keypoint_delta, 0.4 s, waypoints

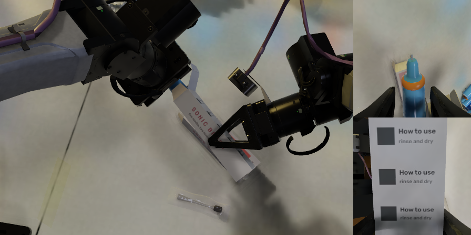R 109 589 186, -88 42 -23, 34 88 31, 49. L 25 582 286, 35 91 24, 73 -42 53, 35. Camera 724, 6 93 35, 100 -7 0

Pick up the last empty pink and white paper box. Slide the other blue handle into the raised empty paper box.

R500500500501504501498496498 L473444487510495495498500499
